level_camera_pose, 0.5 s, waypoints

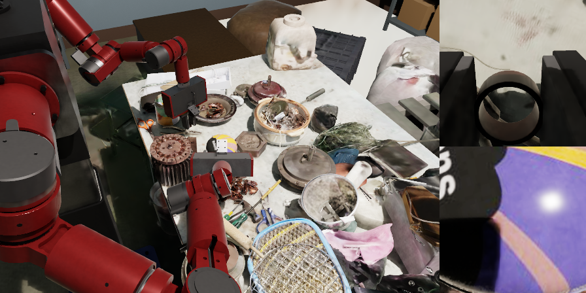R 5 681 687, 0 55 83, 100 0 0, 78. L -106 764 932, 6 100 -7, -72 -1 -69, 19. Camera 849, 0 68 73, 100 0 0
R501670422500555583600500500078 L474691483506600493428499431019

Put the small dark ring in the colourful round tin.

R501670422500555583600500500075 L461673501507599492428499430016
